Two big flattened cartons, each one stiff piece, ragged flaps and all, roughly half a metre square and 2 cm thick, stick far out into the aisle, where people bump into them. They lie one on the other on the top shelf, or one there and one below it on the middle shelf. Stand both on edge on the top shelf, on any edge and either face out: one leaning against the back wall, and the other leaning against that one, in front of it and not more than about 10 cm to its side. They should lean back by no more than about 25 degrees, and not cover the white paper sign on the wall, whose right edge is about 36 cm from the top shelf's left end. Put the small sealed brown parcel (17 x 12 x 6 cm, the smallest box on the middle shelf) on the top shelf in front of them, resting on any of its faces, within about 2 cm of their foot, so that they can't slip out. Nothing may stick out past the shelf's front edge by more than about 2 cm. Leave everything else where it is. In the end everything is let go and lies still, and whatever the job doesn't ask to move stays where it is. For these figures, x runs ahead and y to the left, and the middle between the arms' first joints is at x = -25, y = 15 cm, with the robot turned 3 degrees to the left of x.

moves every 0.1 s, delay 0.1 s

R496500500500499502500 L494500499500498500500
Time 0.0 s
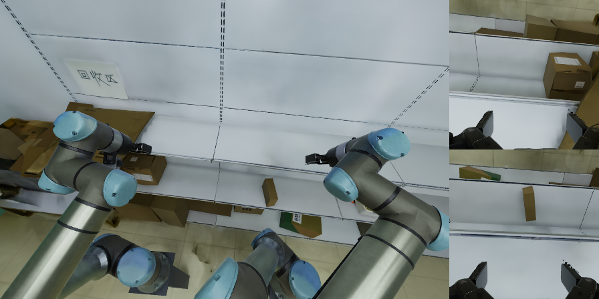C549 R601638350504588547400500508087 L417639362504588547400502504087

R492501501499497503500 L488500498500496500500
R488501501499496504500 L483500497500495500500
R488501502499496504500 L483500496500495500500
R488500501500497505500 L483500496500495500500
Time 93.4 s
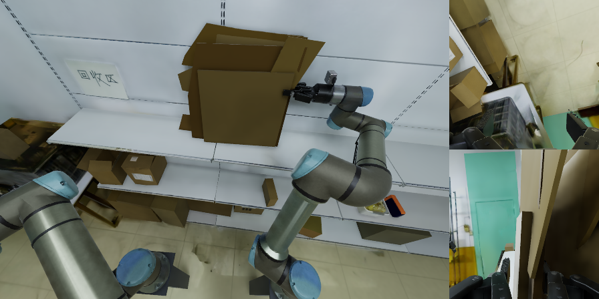C549 R565590408401500513513508599037 L336639299459588523454502411087

R516500503498500500500
R515500503
R511500501498500501500
R510500501
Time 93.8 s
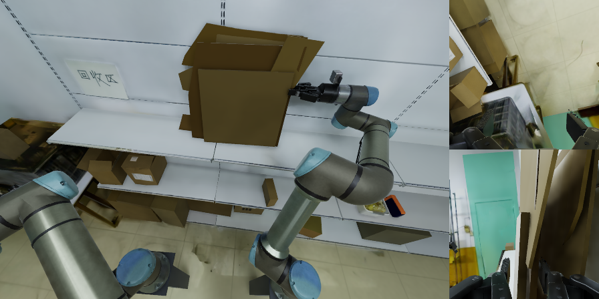C549 R571590409401500513513510599037 L336639299459588523454502411087

R509501501
R510500501499500500500
R510500502
R509500502
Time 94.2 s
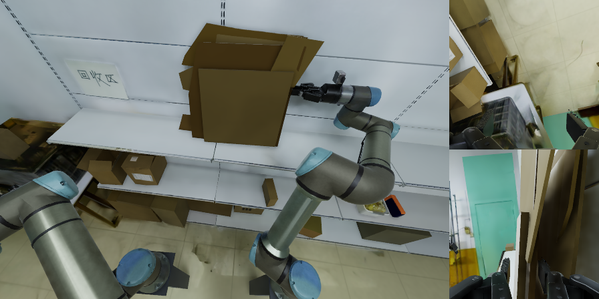C549 R574590410401500513513512598037 L336639299459588523454502411087

R508500501
R507500501499500500500
R507500501
R506500501
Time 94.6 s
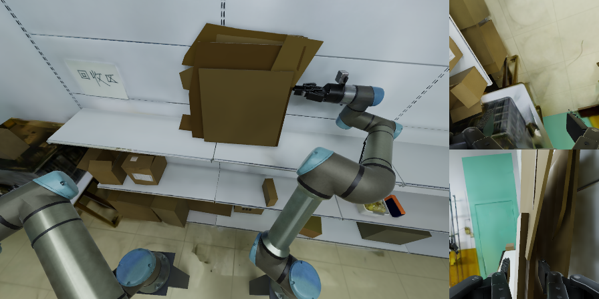C549 R577590410401500513513513598037 L336639299459588523454502411087

R505500500
R505500500
R505500501499500500500
R505500501
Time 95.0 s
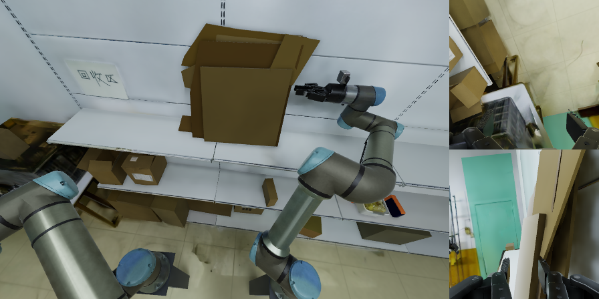C549 R578590410401500513513513598037 L336639299459588523454502411087

R504500501
R503500500
R503500500
R503500500
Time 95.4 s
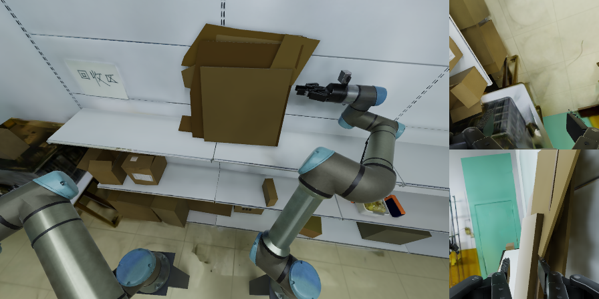C549 R580590410401500513513514598037 L336639299459588523454502411087

R504500500
R503500500
R503500500
R503500501499500500500
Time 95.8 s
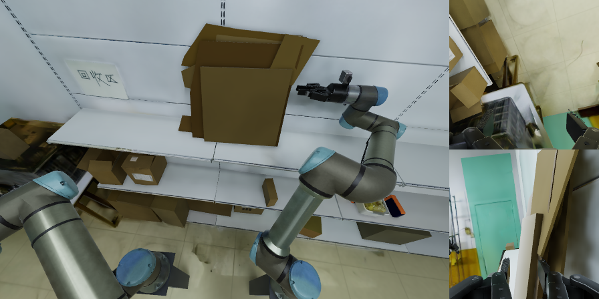C549 R581590410401500513513514598037 L336639299459588523454502411087

R504500501
R504500501
R503500500
hold
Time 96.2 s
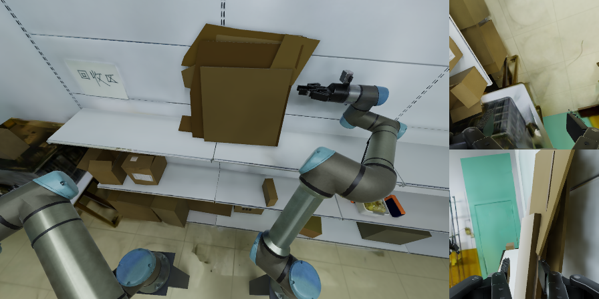C549 R582591411401500513513514598037 L336639299459588523454502411087

hold
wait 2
R502503495499501500500
R503507491
R503509486499502500500
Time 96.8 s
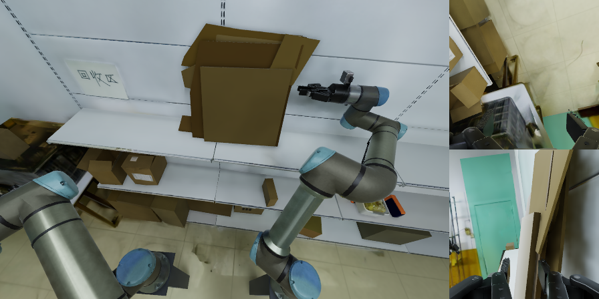C549 R582591410401500514514515598037 L336639299459588523454502411087

R502508486
R502508485499502499500
R503508486
R503508486499502499500
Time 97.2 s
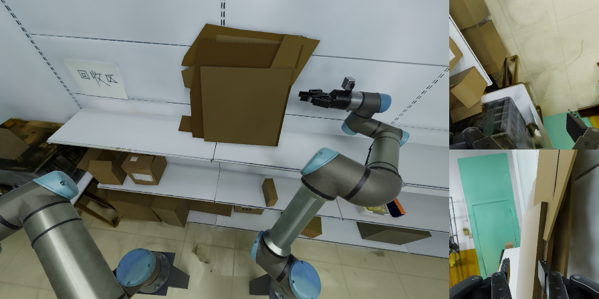C549 R584595405401501516516516597037 L336639299459588523454502411087

R503508487
R502508486499502500500
R501508486499502500500
R501509486
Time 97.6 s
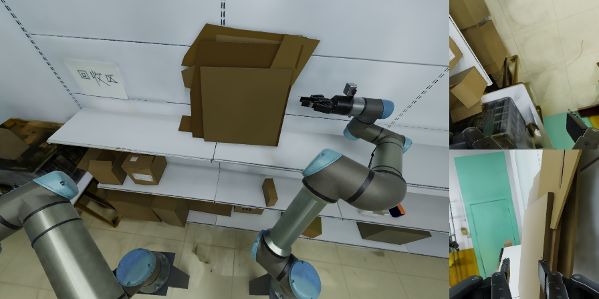C549 R585598401402501518518518597037 L336639299459588523454502411087

R501509487500502499500
R501509486499502499500
R501509486
R501509486499502500500
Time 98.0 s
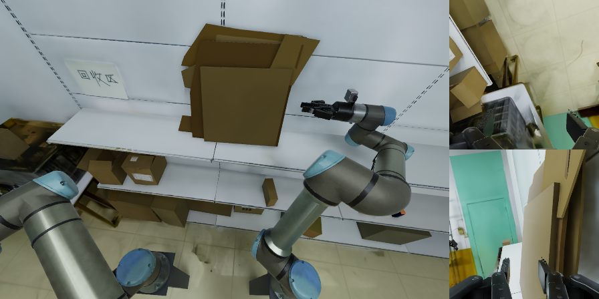C549 R585602396402502520520519596037 L336639299459588523454502411087

R501509487500502500500
R501508487499503499500
R501509487
R501509486499503499500
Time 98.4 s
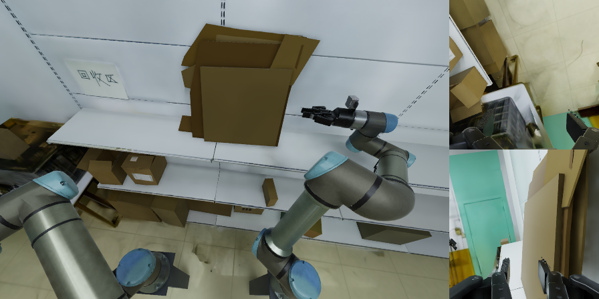C549 R586606392403502523523520595037 L336639299459588523454502411087

R500510486
R500509487499503500500
R500509487
R501509486499503499500
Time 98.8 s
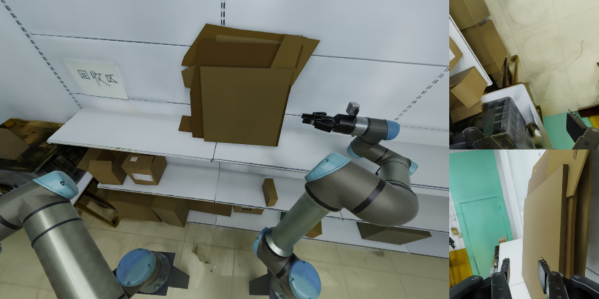C549 R586610387403503526526521594037 L336639299459588523454502411087

R501509487
R501510487499503499540
R500510488499503500540
R500510487499503500540
